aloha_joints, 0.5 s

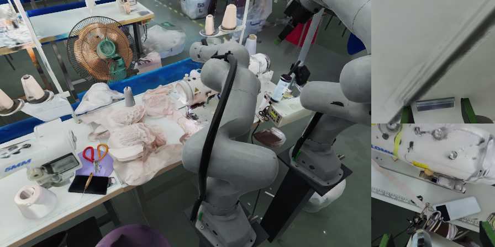R joints -46 -57 17 -150 37 104 -64, 350 -297 416, 37 19 -91, 43 -90 -1, 87. L joints -46 70 25 -50 -15 92 26, 578 -87 12, -28 35 -90, -78 -62 0, 53. Camera -270 553 877, 61 -37 -70, -53 -85 0
[-0.805, 1.219, 0.442, -0.880, -0.260, 1.612, 0.450, 0.61, -0.797, -0.994, 0.304, -2.610, 0.649, 1.819, -1.118, 0.99]

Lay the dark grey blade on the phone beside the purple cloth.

[-0.809, 1.211, 0.442, -0.898, -0.260, 1.624, 0.451, 0.15, -0.797, -0.994, 0.304, -2.610, 0.649, 1.819, -1.118, 1.00]
